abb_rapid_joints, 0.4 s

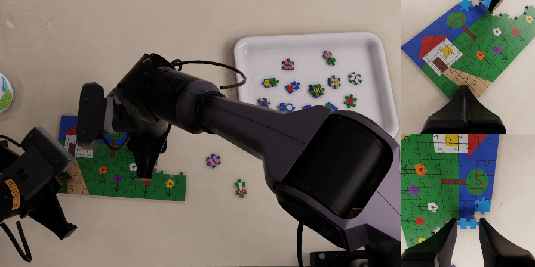R joints 56 124 -76 2 50 -37, 222 13 24, 1 -1 -100, 100 -2 1, 28. L joints -50 84 -7 1 -14 -1, 148 137 15, 33 -41 -85, -74 -67 3, 0. Camera -6 4 836, 28 -9 -96, 2 -100 9
T_ROB_R: MoveAbsJ [55.5,123.6,-76.3,2.5,50.1,-36.8], vmax, fine, tool0;
T_ROB_R: g_MoveTo 28.2;
T_ROB_L: MoveAbsJ [-50.1,83.8,-7.2,1.5,-13.5,-1.4], vmax, fine, tool0;
T_ROB_L: g_MoveTo 0.0;

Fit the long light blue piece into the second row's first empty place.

T_ROB_R: MoveAbsJ [54.9,122.8,-72.6,2.6,47.3,-37.1], vmax, fine, tool0;
T_ROB_R: g_MoveTo 25.0;
T_ROB_L: MoveAbsJ [-49.9,84.2,-7.0,1.4,-12.1,-1.6], vmax, fine, tool0;
